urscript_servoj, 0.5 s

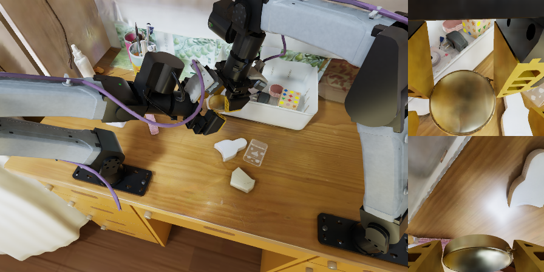R joints 54 125 117 -77 -14 104, 225 70 124, -15 21 -97, -76 -65 -2, 54. L joints -46 49 19 0 4 2, 197 91 123, 55 -67 -50, -77 -64 1, 87. Camera -198 20 560, 56 13 -82, 25 -97 1
servoj([0.9480, 2.1754, 2.0378, -1.3512, -0.2458, 1.8145]) # right
rq_move(108) # right
servoj([-0.7990, 0.8491, 0.3267, -0.0013, 0.0733, 0.0333]) # left
rq_move(16) # left

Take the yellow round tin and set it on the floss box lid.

servoj([0.9441, 2.1723, 2.0485, -1.3920, -0.2785, 1.8219]) # right
rq_move(220) # right
servoj([-0.7834, 0.8834, 0.3200, 0.0579, 0.0784, 0.0401]) # left
rq_move(13) # left
